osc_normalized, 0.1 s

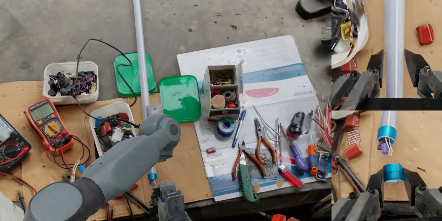R 498 -3 25, 64 13 -75, 8 -99 -11, 25. L 621 0 33, 23 7 -97, -7 -99 -9, 29. Camera 101 40 1304, 46 -8 -89, -16 -99 0

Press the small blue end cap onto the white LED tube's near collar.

[0.016, 0.017, 0.025, 0.079, 0.006, -0.071, 1.00, 0.000, 0.000, 0.000, 0.000, 0.000, 0.000, 0.99]
